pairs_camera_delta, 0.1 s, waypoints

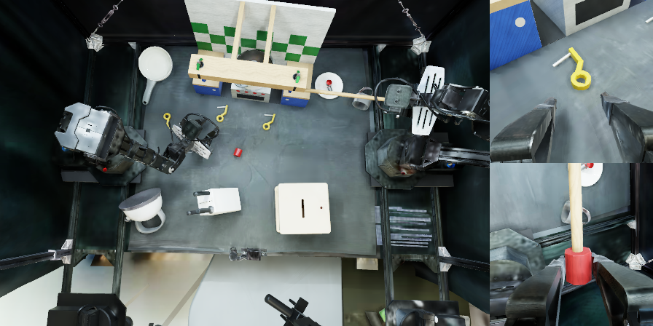R 400 -159 779, -16 -21 97, 13 -97 -19, 23. L -120 -128 1040, 55 -62 56, 79 61 -10, 42. Camera 1029, -1 -18 -98

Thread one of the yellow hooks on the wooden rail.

R: position x=-2 y=+0 z=-1 rotation rx=-0.3 ry=-1.2 rz=+0.0 grip=-23 | L: position x=+0 y=+0 z=+0 rotation rx=-0.1 ry=+0.0 rz=+0.2 grip=+1
